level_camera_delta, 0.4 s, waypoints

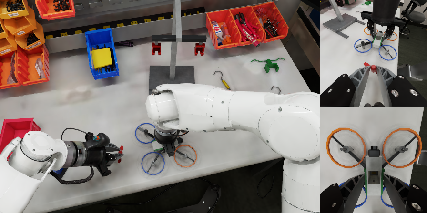R 13 876 318, 0 100 0, 23 0 -97, 39. L -136 817 265, 60 76 25, 48 -8 -88, 14. Camera 916, 0 88 47, 100 0 0

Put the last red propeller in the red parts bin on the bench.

R500500500500500500461 L453494509495485505486
